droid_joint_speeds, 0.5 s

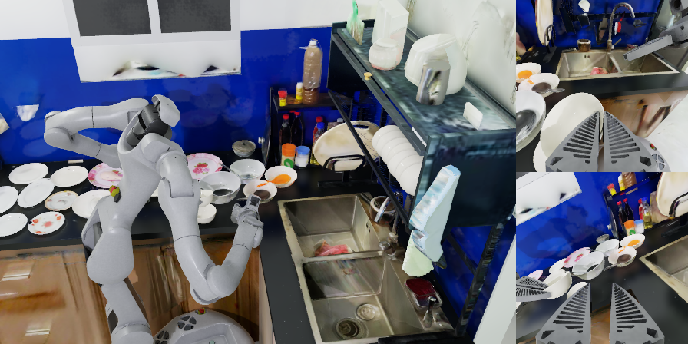R joints -62 -62 -26 -138 59 -30 13, 301 80 228, 22 88 -43, 84 -40 -38, 35. L joints 145 8 -26 -142 -15 -7 -31, 161 237 193, 72 -37 -58, -42 -91 6, 5. Camera -217 -1385 1468, 31 77 -56, 93 -37 0

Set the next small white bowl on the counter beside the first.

[0.00, 0.00, 0.00, 0.00, 0.00, 0.00, 0.00, 0.70, 0.07, -0.09, 0.05, 0.11, 0.15, -0.20, 0.04, 1.00]
